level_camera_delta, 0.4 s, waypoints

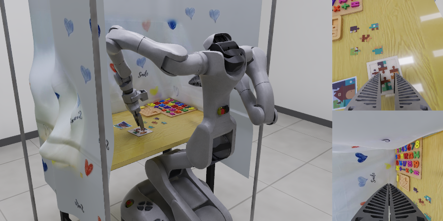R 151 553 2014, -59 37 72, 21 93 -30, 0. L -150 764 1843, 22 94 25, 50 11 -86, 35. Camera 810, 0 34 94, 100 0 0

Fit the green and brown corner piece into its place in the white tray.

R500500500500500500500 L474508546503555541502
